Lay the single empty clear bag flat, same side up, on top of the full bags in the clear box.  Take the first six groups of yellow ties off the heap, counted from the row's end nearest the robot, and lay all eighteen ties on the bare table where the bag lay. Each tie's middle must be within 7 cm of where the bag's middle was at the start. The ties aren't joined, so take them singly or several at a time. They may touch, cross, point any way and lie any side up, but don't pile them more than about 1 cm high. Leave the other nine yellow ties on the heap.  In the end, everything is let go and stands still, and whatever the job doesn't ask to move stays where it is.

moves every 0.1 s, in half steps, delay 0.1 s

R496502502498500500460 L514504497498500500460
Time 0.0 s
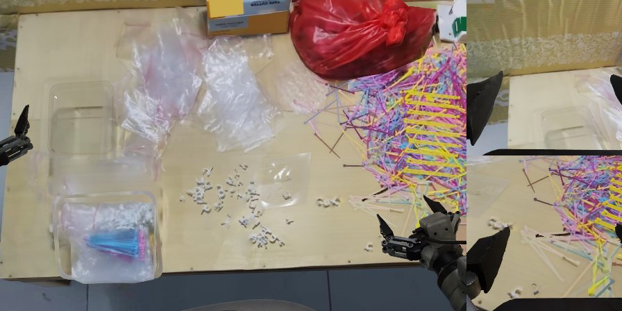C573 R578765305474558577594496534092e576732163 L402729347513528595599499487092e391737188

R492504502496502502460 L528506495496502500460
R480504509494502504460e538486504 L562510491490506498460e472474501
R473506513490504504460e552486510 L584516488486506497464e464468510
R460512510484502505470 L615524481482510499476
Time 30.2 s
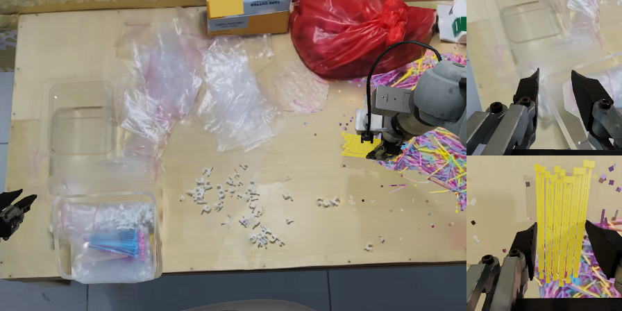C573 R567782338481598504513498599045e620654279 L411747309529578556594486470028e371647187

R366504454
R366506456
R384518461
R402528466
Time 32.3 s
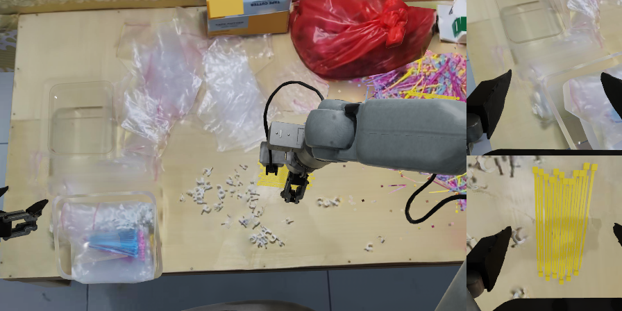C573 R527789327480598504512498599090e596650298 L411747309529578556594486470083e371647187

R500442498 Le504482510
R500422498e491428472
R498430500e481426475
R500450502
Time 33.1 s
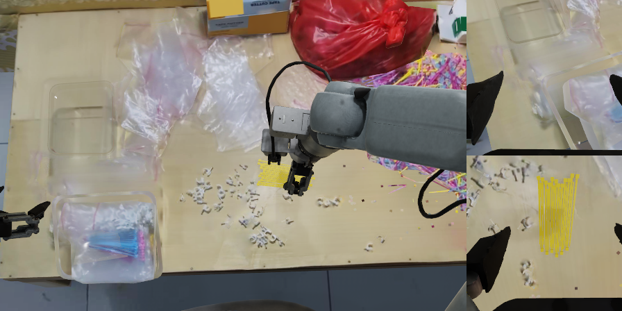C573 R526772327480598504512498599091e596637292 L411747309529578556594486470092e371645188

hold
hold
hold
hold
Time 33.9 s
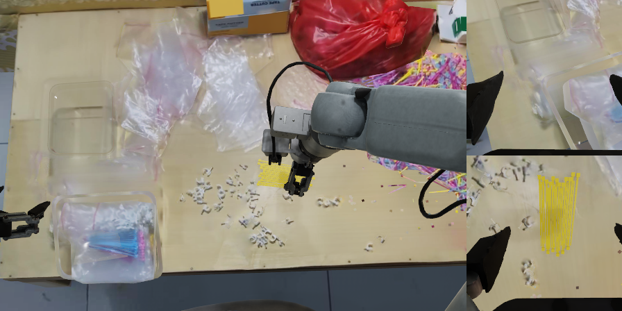C573 R527772327480598504512499599091e595636292 L411747309529578556594486470092e371645188

hold
hold
hold
hold
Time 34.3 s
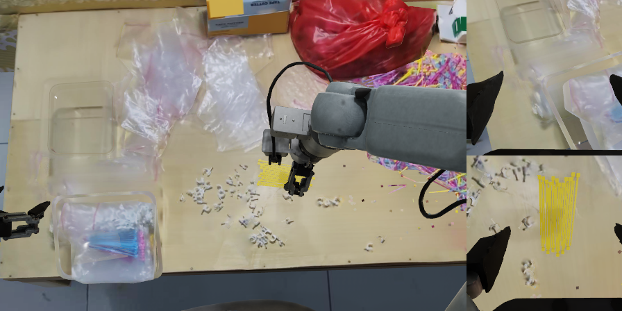C573 R527772327480598504512499599091e595636292 L411747309529578556594486470092e371645188

hold
hold
hold
hold
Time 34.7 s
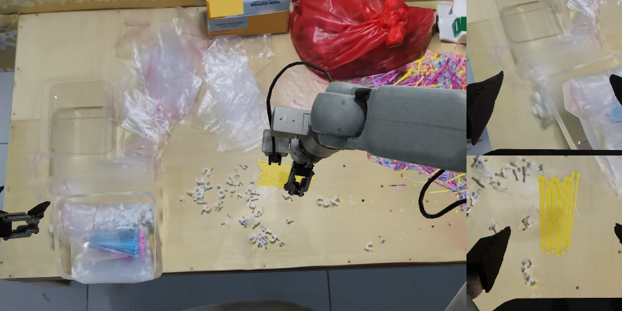C573 R527772327480598504512499599091e595636292 L411747309529578556594486470092e371645188

done
